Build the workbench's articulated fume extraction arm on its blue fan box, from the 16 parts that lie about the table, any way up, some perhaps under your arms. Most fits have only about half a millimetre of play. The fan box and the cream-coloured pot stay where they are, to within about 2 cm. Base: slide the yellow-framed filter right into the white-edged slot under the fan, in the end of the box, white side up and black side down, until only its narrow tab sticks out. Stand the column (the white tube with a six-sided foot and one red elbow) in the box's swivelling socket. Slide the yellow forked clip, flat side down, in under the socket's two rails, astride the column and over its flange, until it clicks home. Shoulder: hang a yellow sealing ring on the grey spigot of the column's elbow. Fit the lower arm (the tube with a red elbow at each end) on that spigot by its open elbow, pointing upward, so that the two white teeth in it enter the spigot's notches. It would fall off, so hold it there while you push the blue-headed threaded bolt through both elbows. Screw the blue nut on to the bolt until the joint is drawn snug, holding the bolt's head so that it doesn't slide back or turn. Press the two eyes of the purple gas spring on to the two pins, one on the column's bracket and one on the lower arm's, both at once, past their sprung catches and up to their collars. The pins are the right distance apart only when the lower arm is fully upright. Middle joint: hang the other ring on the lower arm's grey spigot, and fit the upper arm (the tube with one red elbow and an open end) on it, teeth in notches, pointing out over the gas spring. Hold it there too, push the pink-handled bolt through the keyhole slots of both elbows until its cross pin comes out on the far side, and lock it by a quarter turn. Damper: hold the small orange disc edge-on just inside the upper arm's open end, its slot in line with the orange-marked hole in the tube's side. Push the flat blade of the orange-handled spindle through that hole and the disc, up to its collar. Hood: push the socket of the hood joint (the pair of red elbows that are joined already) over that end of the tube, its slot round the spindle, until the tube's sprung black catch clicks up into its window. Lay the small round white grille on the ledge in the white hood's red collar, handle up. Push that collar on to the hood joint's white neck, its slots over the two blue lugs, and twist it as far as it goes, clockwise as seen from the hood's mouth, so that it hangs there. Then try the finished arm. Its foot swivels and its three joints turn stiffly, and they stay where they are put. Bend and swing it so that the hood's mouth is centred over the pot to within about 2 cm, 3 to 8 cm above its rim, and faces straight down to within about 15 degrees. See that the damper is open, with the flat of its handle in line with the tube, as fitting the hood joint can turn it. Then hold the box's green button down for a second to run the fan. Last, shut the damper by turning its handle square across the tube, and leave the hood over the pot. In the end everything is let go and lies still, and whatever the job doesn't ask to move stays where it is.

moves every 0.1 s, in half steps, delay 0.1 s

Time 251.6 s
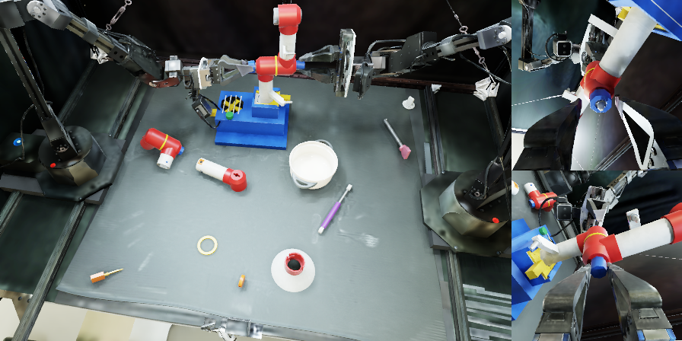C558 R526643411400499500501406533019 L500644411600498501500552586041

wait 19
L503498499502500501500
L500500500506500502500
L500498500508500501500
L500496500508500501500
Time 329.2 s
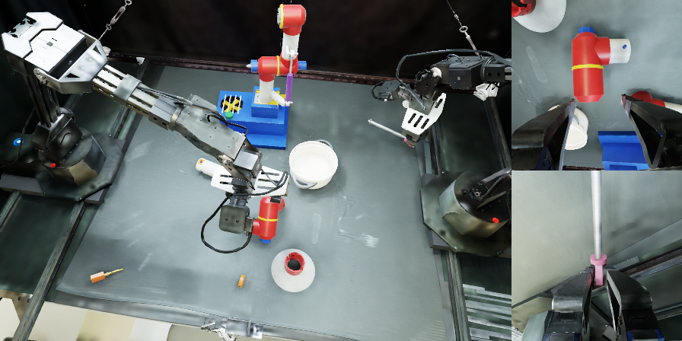C558 R598683382504600498555500584007 L503674341519598507404518520057

R497490520503430499494 L468464554485442501500
R497492520503430499494 L460470558483436505500
R495492519503430499494 L457478559483432505500
R494492521501432498494 L452490557483432507500
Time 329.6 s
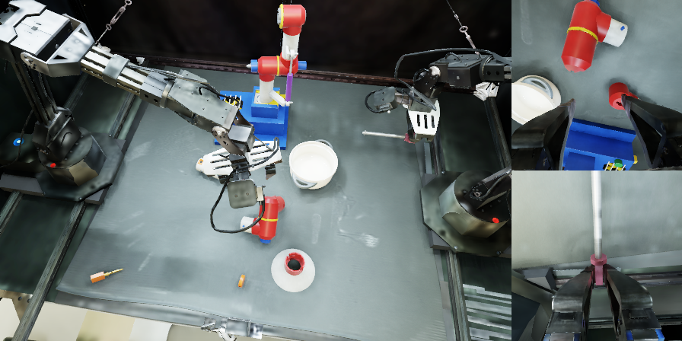C558 R599682384505600499518500598007 L497670350515599505402516485057

R494490521501434496494 L449506554485430505500
R493492519501434496494 L448516549485430505500
R494510517501450498494 L448526543485432505500
R495530515500466500494 L451532542485434505500
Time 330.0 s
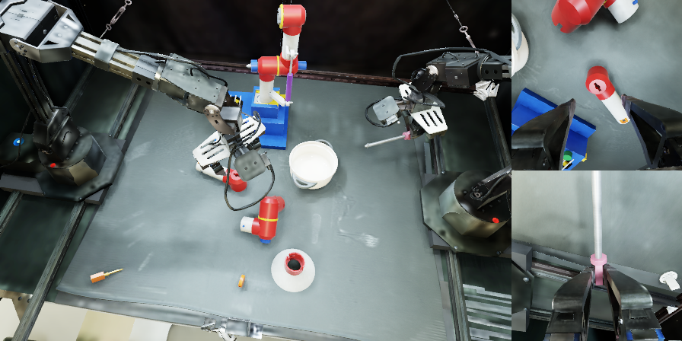C558 R598682387506600502476500597007 L487672360508600502418508443057

R497540509502484501494 L458530534490444505500
R499542502 L463526527492452505500
R500526500 L470518519493462502500
R501512498 L476514515493468502500
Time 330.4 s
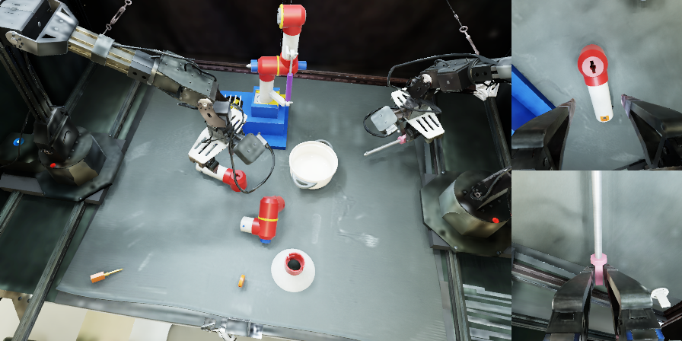C558 R597689388506600503465499594007 L479679367504600498444500417057

L487506508496482499500
L495500502498492499500
hold
hold
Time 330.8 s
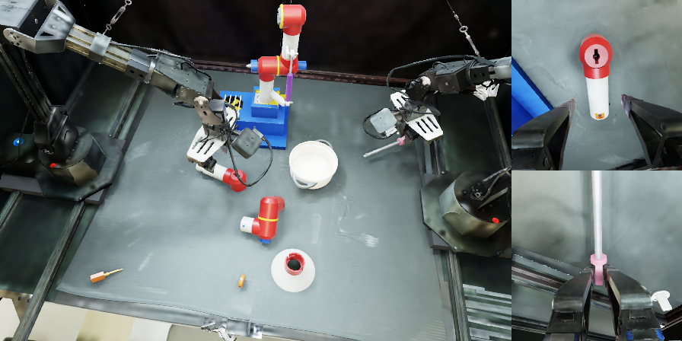C558 R597689388506600503465499594007 L477680368504600497451499413057

L501496498
L501496498
L501496498
hold
hold
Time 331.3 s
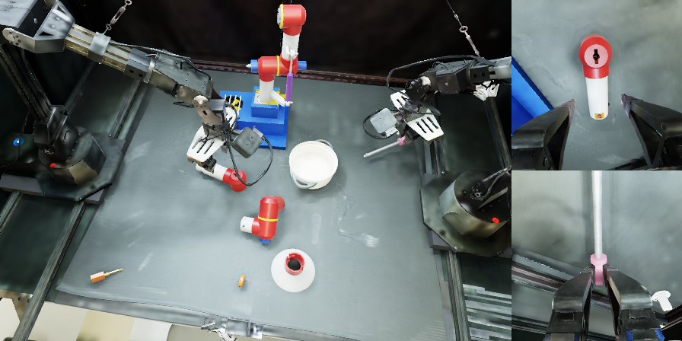C558 R598689388506600503466499594007 L477680368504600497451499413057

hold
R500506500
R498512499497500503494
R497510501
R499512502
R501514503499502504494
R501512503
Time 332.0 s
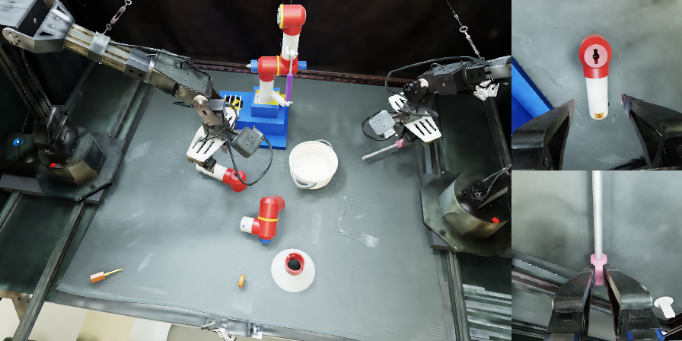C558 R597691388505600501465500594007 L477680368504600496451499413057

R503510503
R504506501
R503502503
hold
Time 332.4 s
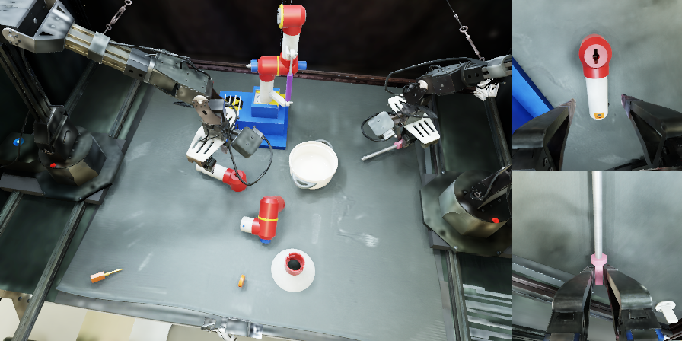C558 R597693388504600501466500594007 L477680368504600496451499413057

R504500501
hold
hold
hold
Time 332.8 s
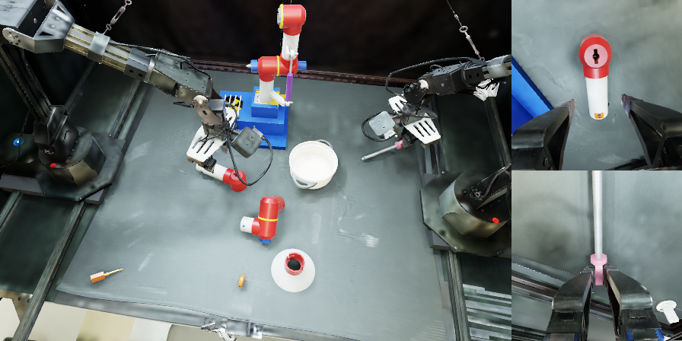C558 R597693388504600501466500594007 L477680368504600496451499413057

hold
R499500502500500500519
R500500500500500500519
R500500500500500500514
hold
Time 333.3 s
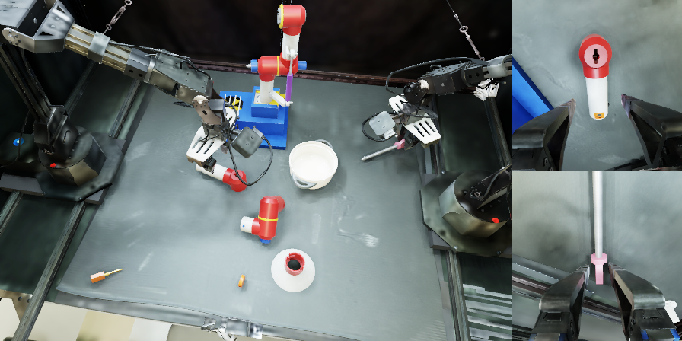C558 R597693388504600501466501594024 L477680368504600496451499413057

hold
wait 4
R500484500
R498470499
R497454503
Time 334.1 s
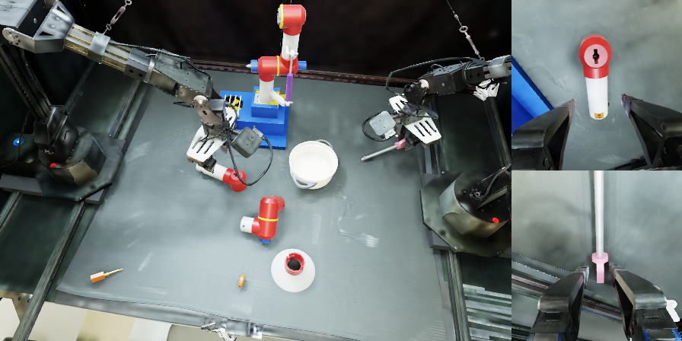C558 R597692387504600500466501594025 L477680368504600496451499413057

R495442509
R503448503493500502500
R513458498483502505500
R518472496476504508500
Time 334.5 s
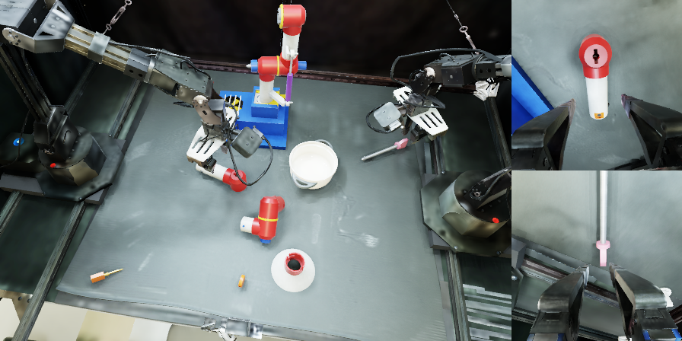C558 R599684386503600495466506594025 L477680368504600496451499413057

R520482492471504511500
R515486493470504517500
R513486492469504521500
R510482495471504528500
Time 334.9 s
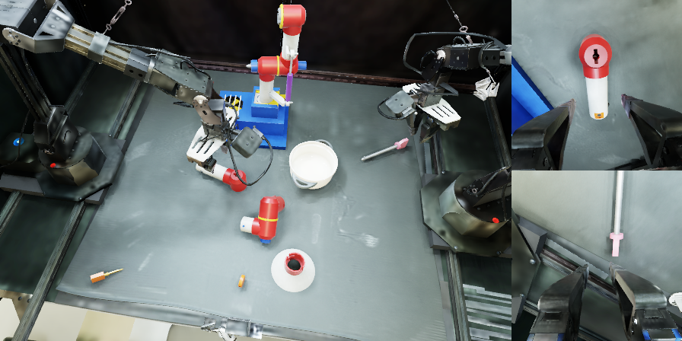C558 R602682384496598478466519592025 L477680368504600496451499413057

R507482498471504534500
R504488501474504542500
R501494509477504547500
R502500513483508551500
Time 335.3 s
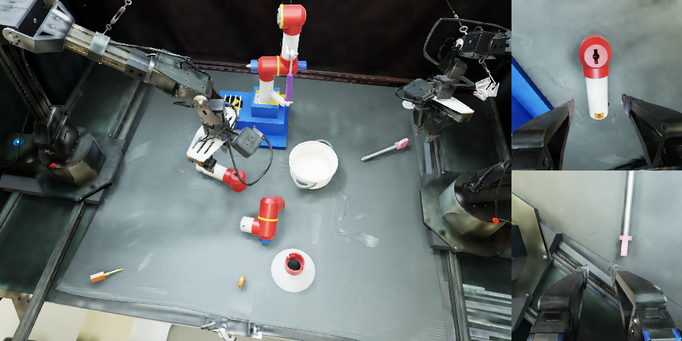C558 R604680383475589462461527588025 L477680368504600496451499413057

R501504520488510551500
R504510525496512552500
R504512529500514553500
R507510532506516549500
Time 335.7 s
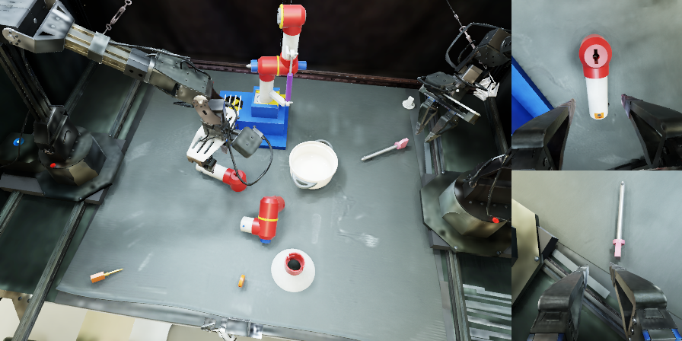C558 R604682386443572459457517589025 L477680368504600496451499413057

R509510533507518545500
R511506529509516535500
R510504525509514529500
R505498515507508515500
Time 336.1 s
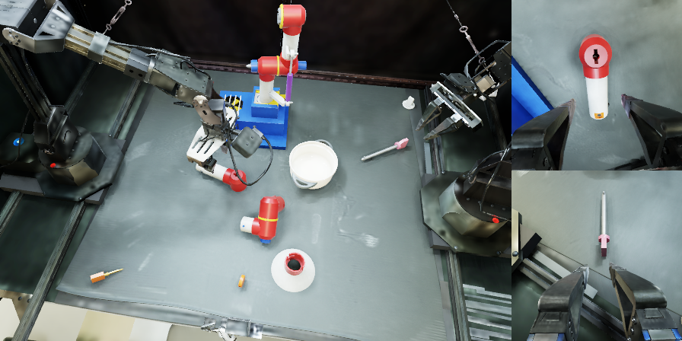C558 R606685390426559468463504593025 L477680368504600496451499413057

R501496509502504507500
R499496504
R499496504
R499494504
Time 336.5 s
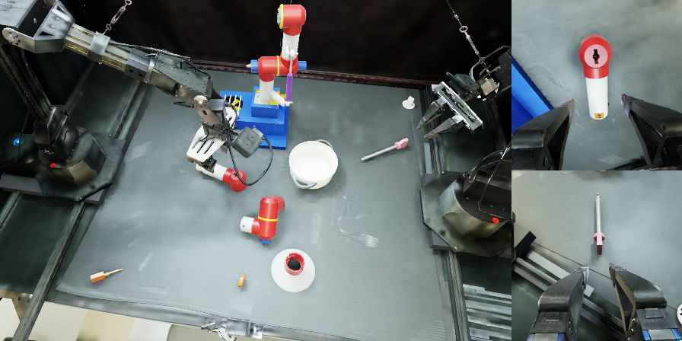C558 R607685391422556471466501594025 L477680368504600496451499413057

R499494504
R499496502
hold
hold
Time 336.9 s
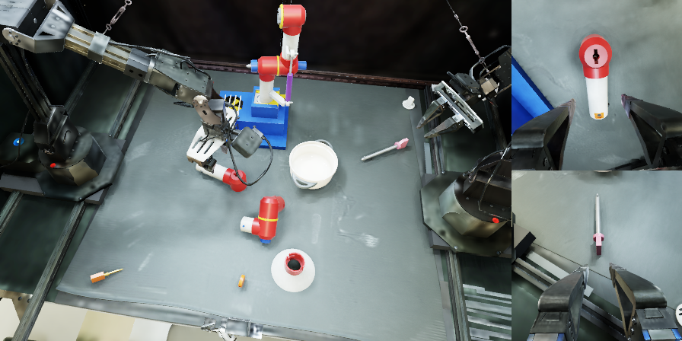C558 R607684391422555471465501594025 L477680368504600496452499413057

hold
R484508496502498501500
R471518492
R474518489502496501500
R474518484
R474520484
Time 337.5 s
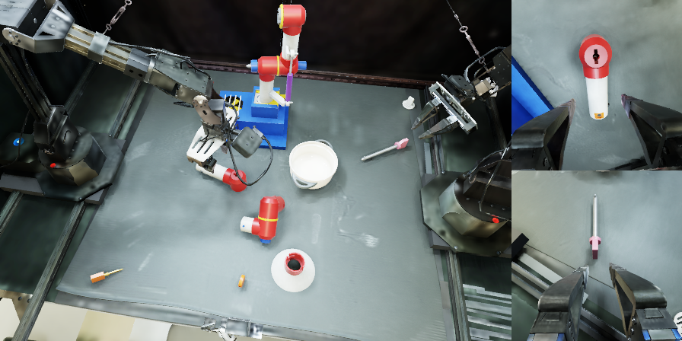C558 R604686392423556471464498593025 L477680368504600496452499413057

R478516485
R480516484
R482516485
R482516485
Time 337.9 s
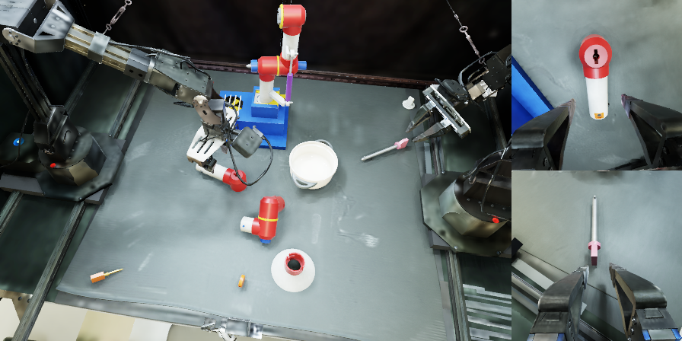C558 R600688391422556471464498593025 L477680368504600496452499413057

R486512486
R486510484
R486512484
R486512484
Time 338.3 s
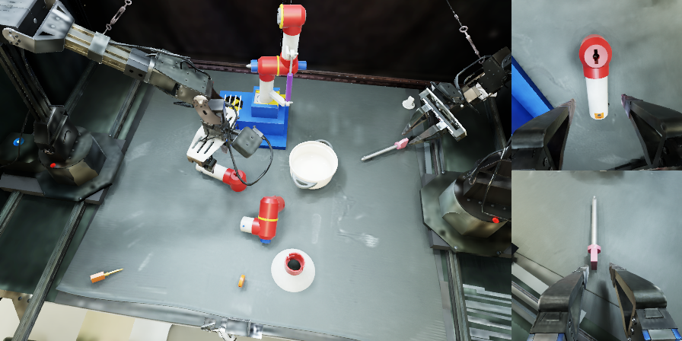C558 R598690390422556472464498593025 L477680368504600496452499413057

R486510486
R490508488
R494508487
R496506488
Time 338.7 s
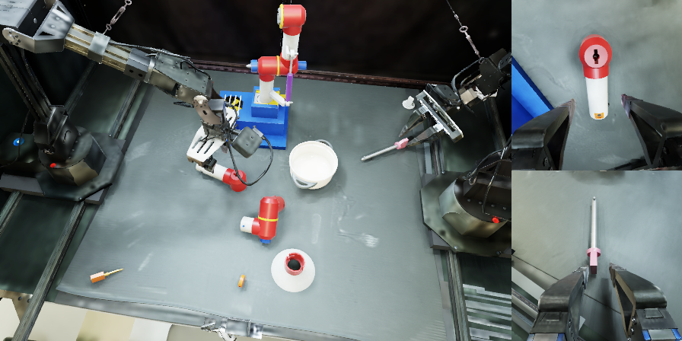C558 R597691390422556472464498593025 L477680368504600496452499413057

R498504489
R498504489
R498504489
R499504491
R498502495
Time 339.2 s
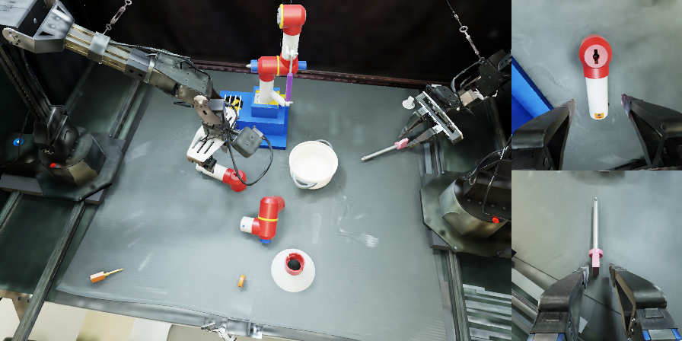C558 R597691388422556471464499593025 L477680368504600496452499413057

hold
hold
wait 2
R502500501500500500475
R502500501500498500475
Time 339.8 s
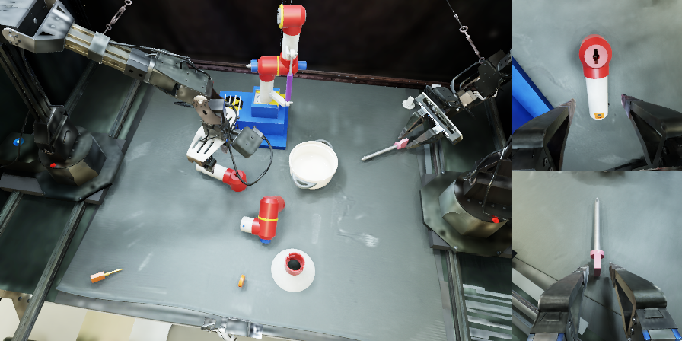C558 R596691388422556470464499593018 L477680368504600496452499413057

R500500500500500500488
R501500498500500500493
R500500500500500500493
R499500502501500498493
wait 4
L501520498
L503538499503500499500
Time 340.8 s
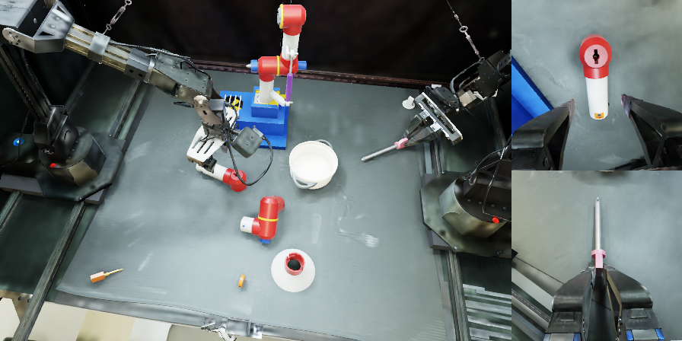C558 R596691388423556470463499593007 L477680368504600496452499413057

L500542500
L494544498
L493540495
L493538495
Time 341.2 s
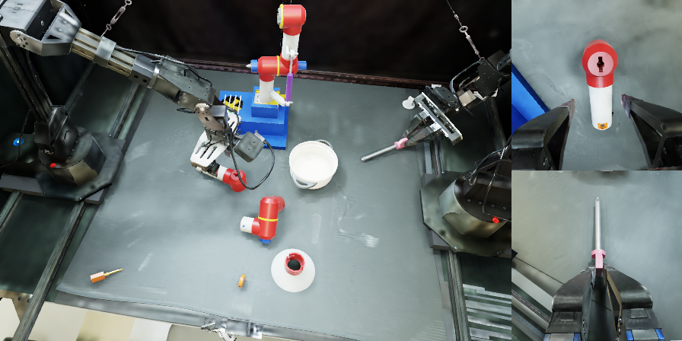C558 R596691388423556470463499593007 L479685368506600497452501412057

L493528495
L492524497
L492524499
L492524499
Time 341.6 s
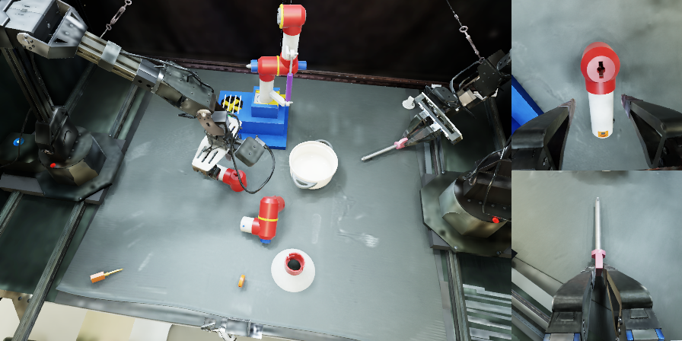C558 R596691388423556470463499593007 L479688368506600497452501412057

L492524499
L490520498
L490520498
L490522498
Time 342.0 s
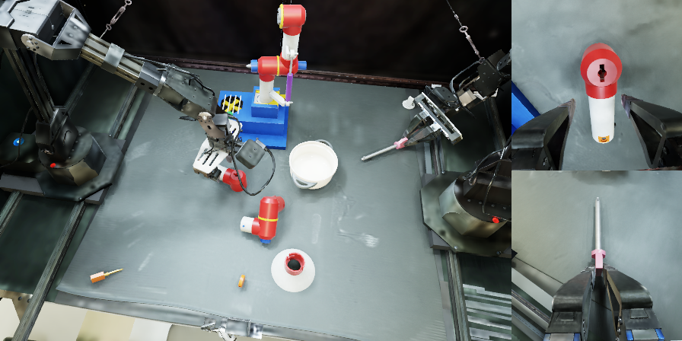C558 R596691388423556470463499593007 L479690368506600497452501412057

L492518499
L491514497
L490512498
L490512498
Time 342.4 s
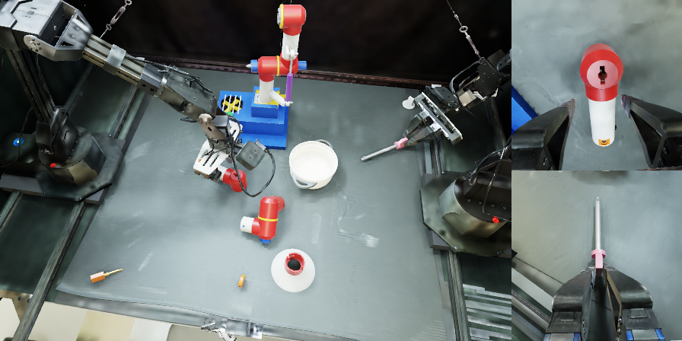C558 R596691388423556470463499593007 L479691368506600497452501412057

L490512498
L490512498
L494508500
L496504499
hold
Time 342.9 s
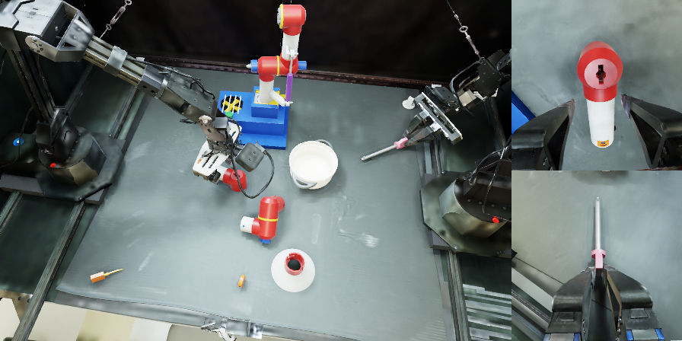C558 R596691388423556470463499593007 L478692367505600497452500412057

hold
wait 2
L500500500500500500460
L500500500500500500460
L500500500500500500460
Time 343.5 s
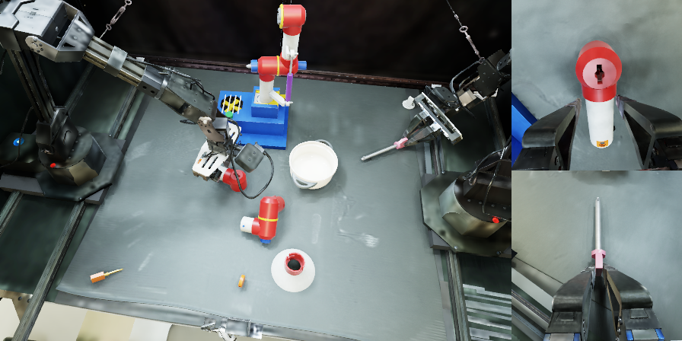C558 R596691388423556470463499593007 L478692367505600497452500412038

L500500500500500500469
L502500501500500500469
L500500500500500500469
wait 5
R500484500 L500482500
R502470501 L500464500
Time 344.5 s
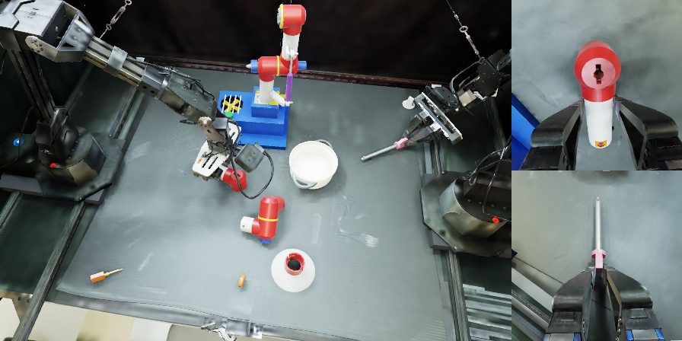C558 R596691388423556470464499593007 L478692367504600497452500412033

R499444496497496497493 L510432508501492492490
R498426493495494492493 L522406516502482484490
R498434482485486471493 L536398534501462468490
R496448477477478451493 L543402552500446458490
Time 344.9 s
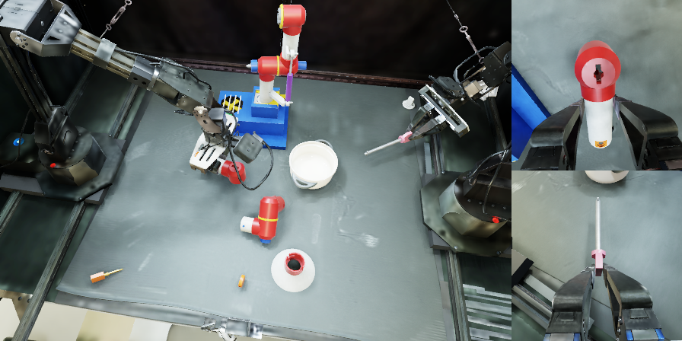C558 R597682387426559467463506593007 L478683368507600499458502409033

R497456480481478436493 L544402565498438452490
R501454485487480429493 L537404567496438452490
R508450496499488427493 L530404564494440451490
R507444505507494428493 L526402563493442449490
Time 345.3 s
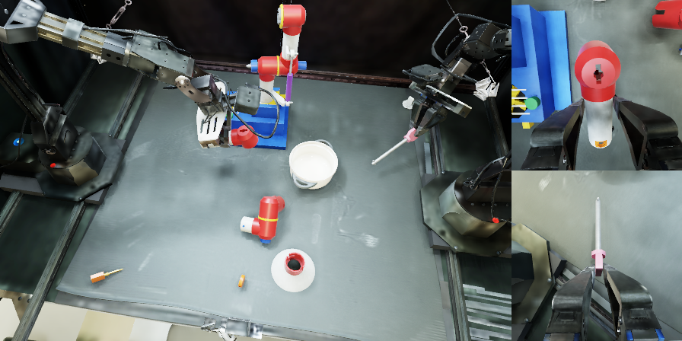C558 R597675382457576452464534587007 L485668378533594505497506400033

R505438515519502430493 L522400561489444447490
R503434522527506431493 L518402562487446448490
R497432533537512439493 L515410559486452450490
R492432540546518444493 L514418554487458453490
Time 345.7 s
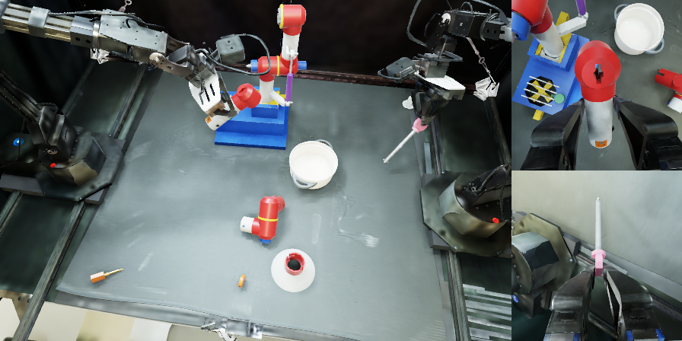C558 R598665383493591460486539591007 L488652387556582514533493406033

R482430549553522453493 L516424550485460454490
R472428554559524462493 L516426549484462456490
R460424558565526475493 L518424551480464450490
R450424563568528482493 L520420552477464445490
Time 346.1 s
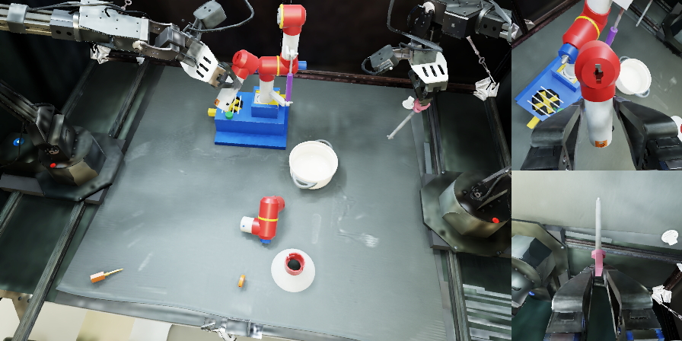C558 R595654390518598488511510599007 L491640395572566522551471419033

R436420564570528494493 L525418549471466440490
R426418563572526501493 L527420542469472440490
R412414560572526513493 L530430528464482440490
R403410556571524521493 L534436517460492441490
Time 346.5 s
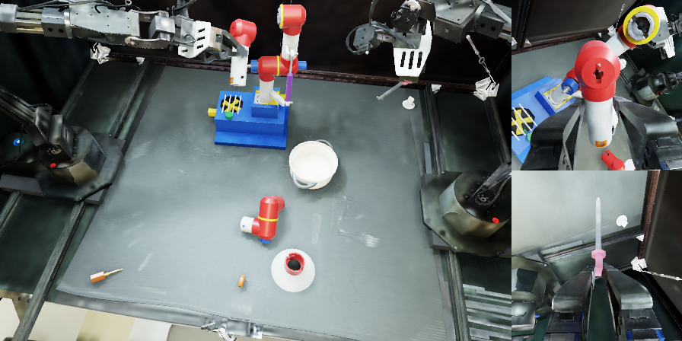C558 R584640401525593527534465587007 L497626403588540527548432445033

R391406548569520532493 L531440509455500443490
R383406541565518537493 L528444506452502444490
R377404528560514545493 L520454492451512453490
R376402519556512550493 L513462481449520458490
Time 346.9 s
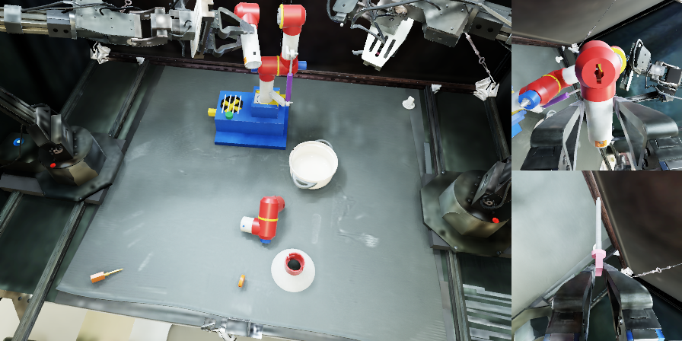C558 R566626407514580558556445562007 L501615402597515517519406473033

R379400505551508553493 L511476476456524469490
R381400493546504555493 L512482472463524478490
R397408486537500550493 L525490484481516489490
R412418485529498544493 L538496495493506495490
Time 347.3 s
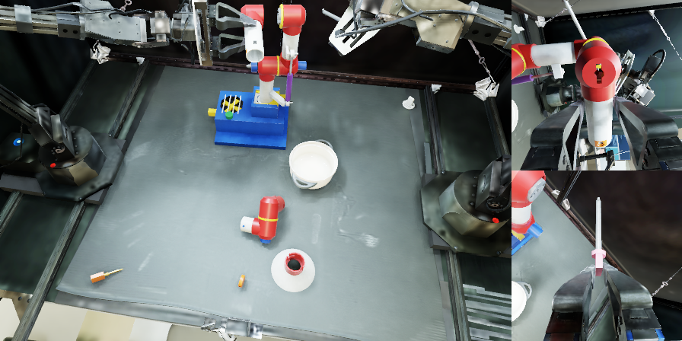C558 R549614407498566575574450546007 L503612398600503503504400496033

R431432486521498535493 L531492503
R445440488517498530493 L516486502
R464458493512498519493 L508486503
R477470498509498510493 L507486505
